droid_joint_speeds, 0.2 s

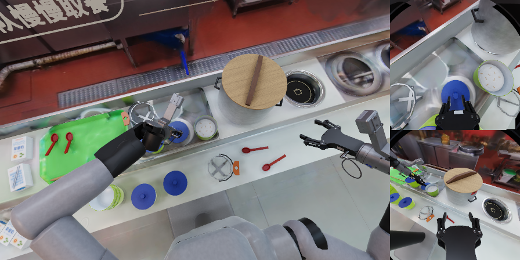R joints -64 46 106 -122 47 59 71, 262 -433 264, 76 30 -57, 38 -92 3, 70. L joints -112 24 121 -94 -129 40 19, 485 0 50, 30 -30 -91, -70 -71 0, 36. Camera 187 4 845, 32 -11 -94, -31 -95 0

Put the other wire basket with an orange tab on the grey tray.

[0.00, 0.00, 0.00, 0.00, 0.00, 0.00, 0.00, 0.00, -0.02, 0.14, -0.18, -0.07, -0.03, 0.18, 0.11, 0.49]
